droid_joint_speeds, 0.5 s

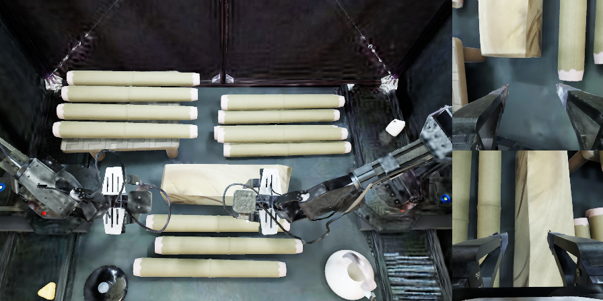R joints 19 -1 29 -45 43 45, -36 -52 141, 33 53 -78, 93 -5 36, 48. L joints -33 -25 51 36 58 -48, -33 218 142, 32 -42 -85, -94 -2 -35, 55. Camera -303 17 959, 44 -2 -90, -1 -100 2

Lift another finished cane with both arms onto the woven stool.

[0.77, 0.39, -0.12, -0.15, 0.31, 0.84, 0.27, -0.41, 0.95, -0.64, 0.03, -0.02, -0.52, 0.16]
